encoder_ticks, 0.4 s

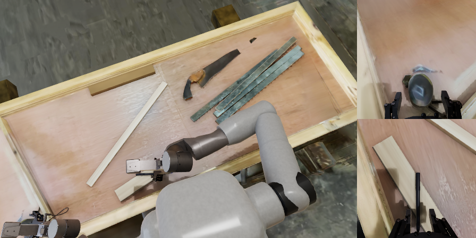R joints 59 24 -94 -118 99 58 -49, 240 70 86, 13 35 -93, 94 -34 0, 31. L joints 29 5 -31 -114 -45 31 47, 232 593 50, 33 71 -62, 91 -42 0, 70. Camera 72 30 1124, 31 -13 -94, -38 -93 0
2718,2325,978,708,3177,2707,1493,31,2376,2108,1696,747,1539,2397,2582,70

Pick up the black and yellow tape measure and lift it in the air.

2718,2325,978,708,3177,2707,1493,32,2378,2134,1712,775,1521,2368,2587,70
